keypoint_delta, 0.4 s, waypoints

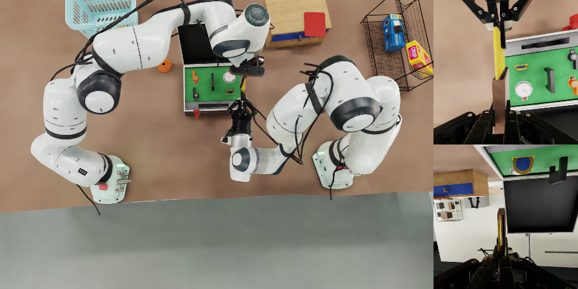R 97 997 412, 5 -8 100, -100 -4 4, 4. L 106 965 514, 1 100 8, -100 0 10, 17. Camera 1217, -1 98 20, 100 1 0

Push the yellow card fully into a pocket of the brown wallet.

R503508518499499499508499499 L500501495516500495483500498
